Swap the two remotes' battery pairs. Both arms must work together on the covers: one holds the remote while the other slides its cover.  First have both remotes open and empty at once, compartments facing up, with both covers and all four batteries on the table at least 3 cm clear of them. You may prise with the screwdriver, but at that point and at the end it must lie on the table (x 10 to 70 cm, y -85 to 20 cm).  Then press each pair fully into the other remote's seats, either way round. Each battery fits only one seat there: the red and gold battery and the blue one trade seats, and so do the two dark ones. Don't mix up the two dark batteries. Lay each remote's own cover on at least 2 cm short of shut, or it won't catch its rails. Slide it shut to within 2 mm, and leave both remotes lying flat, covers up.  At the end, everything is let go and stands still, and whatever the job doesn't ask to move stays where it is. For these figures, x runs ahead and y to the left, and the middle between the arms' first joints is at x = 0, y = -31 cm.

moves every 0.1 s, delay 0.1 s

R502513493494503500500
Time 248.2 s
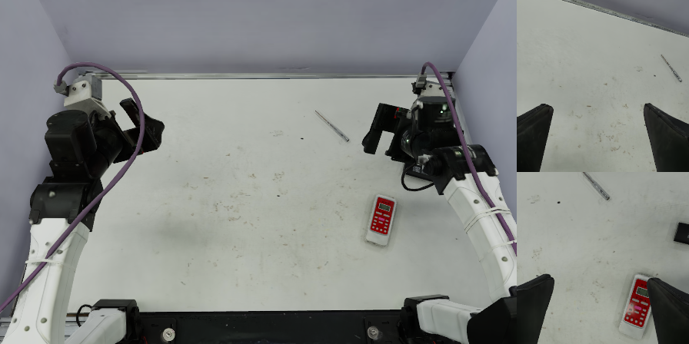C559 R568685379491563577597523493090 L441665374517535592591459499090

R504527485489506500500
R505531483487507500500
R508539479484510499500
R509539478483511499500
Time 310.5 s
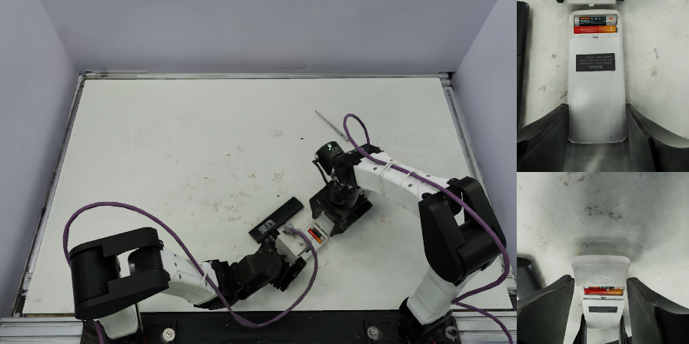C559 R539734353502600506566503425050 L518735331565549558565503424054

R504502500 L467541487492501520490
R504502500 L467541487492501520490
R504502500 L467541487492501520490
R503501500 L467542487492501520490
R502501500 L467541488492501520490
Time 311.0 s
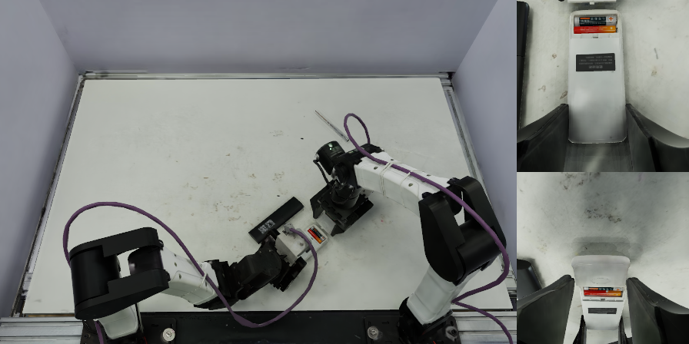C559 R540734353503600506566502425050 L518735331565549558565503424054

L467541488492501520490
L467541487492501520490
L467541487492501520490
L467541487492501520490
R509494502501500499490 L476530491494501514490
R517488504502500498490 L485518495496500509490
R530491499505501493490 L493507499498500504490
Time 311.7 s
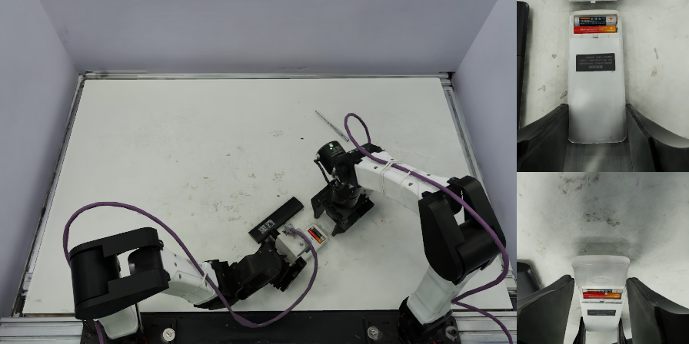C559 R541734354504600506566502425050 L518735331565549558565503424054

R538494491509500489490 L501497502500499500490
R530495489509499490490 L501497501500500499490
R527504487508499491490 L501497501
R523511493507500492500 L501497501
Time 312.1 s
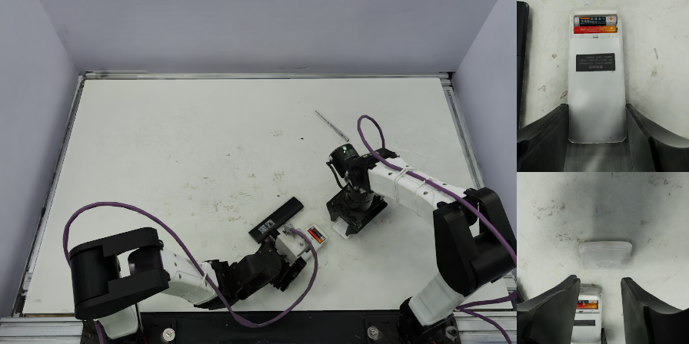C559 R551732352513598512566501425038 L518735331565549558565503424054

R518513493504500494500 L501497501500500499524
R500500500500500500500 L500500500500500500524
R500500500500500500500 L500500500500500500522
hold
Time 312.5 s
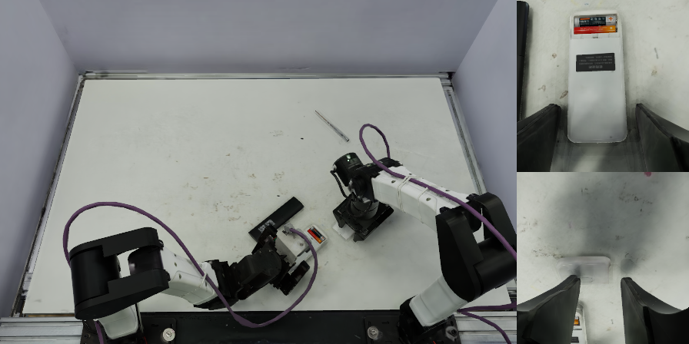C559 R555736350517598513566498425038 L518736331565549558565503424075

R501503496
R501503496
R501503495
R495501498501498500516 L499489499
R489499500504496501516 L498478498
